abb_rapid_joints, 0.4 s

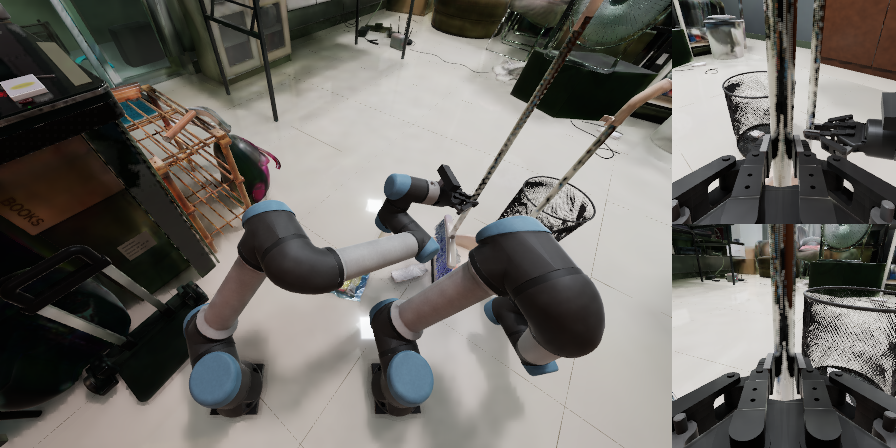R joints -261 -63 127 -222 -29 -21, 426 -703 255, 93 -31 -18, -31 -95 3, 17. L joints -240 -50 72 -181 -113 8, 475 -496 389, 10 -95 -31, -99 -10 0, 18. Camera -95 -45 980, 62 -2 -78, -1 -100 2
T_ROB_R: MoveAbsJ [-260.9,-62.6,127.0,-222.3,-29.3,-20.9], vmax, fine, tool0;
T_ROB_R: g_MoveTo 17.4;
T_ROB_L: MoveAbsJ [-239.7,-50.5,71.6,-181.4,-112.8,7.9], vmax, fine, tool0;
T_ROB_L: g_MoveTo 17.8;

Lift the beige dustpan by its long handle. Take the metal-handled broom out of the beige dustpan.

T_ROB_R: g_MoveTo 0.0;
T_ROB_L: MoveAbsJ [-234.0,-60.3,72.2,-165.3,-116.5,14.5], vmax, fine, tool0;
T_ROB_L: g_MoveTo 0.1;
